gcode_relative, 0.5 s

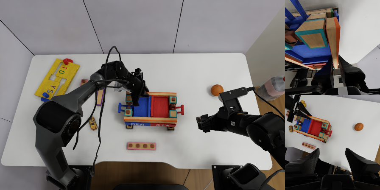R 192 -203 239, 39 25 -89, 26 -95 -15, 82. L 342 21 118, -2 -50 -87, 100 -5 1, 16. Camera 12 8 854, 40 3 -92, 0 -100 -4

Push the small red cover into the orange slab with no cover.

T1 G91 G1 X0.0 Y0.0 Z0.0 A0.0 B0.0 C0.0 S81.2
T2 G91 G1 X1.9 Y-0.7 Z2.9 A-0.5 B-0.5 C0.0 S0.0
